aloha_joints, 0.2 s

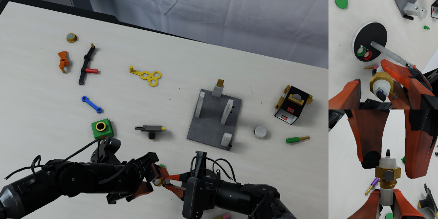R joints 24 96 -36 -84 -53 19, 228 -4 148, 8 89 -46, 94 8 32, 13. L joints -31 75 -42 -49 28 -43, 217 29 178, 30 -64 -71, 55 -49 68, 52. Camera 68 -32 895, 41 10 -91, 25 -97 0
[-0.543, 1.309, -0.733, -0.847, 0.494, -0.757, 0.52, 0.414, 1.669, -0.637, -1.464, -0.930, 0.329, 0.13]

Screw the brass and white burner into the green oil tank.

[-0.546, 1.331, -0.729, -0.862, 0.485, -0.741, 0.53, 0.414, 1.669, -0.637, -1.464, -0.930, 0.329, 0.10]
